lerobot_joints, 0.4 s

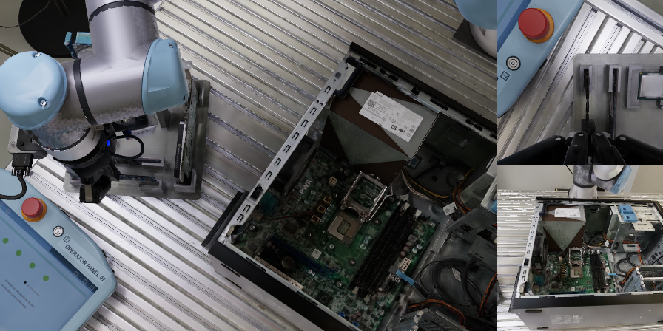R joints 43 -51 76 -111 -89 -165, 586 -422 62, -3 5 -100, -89 -45 0, 3. Camera 710 -107 951, -26 -16 -95, -51 86 0
{"j1.pos": 43.1, "j2.pos": -50.8, "j3.pos": 75.5, "j4.pos": -111.3, "j5.pos": -88.9, "j6.pos": -164.7, "grip.pos": 3}

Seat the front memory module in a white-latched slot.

{"j1.pos": 43.1, "j2.pos": -56.2, "j3.pos": 62.0, "j4.pos": -92.5, "j5.pos": -88.9, "j6.pos": -164.8, "grip.pos": 0}
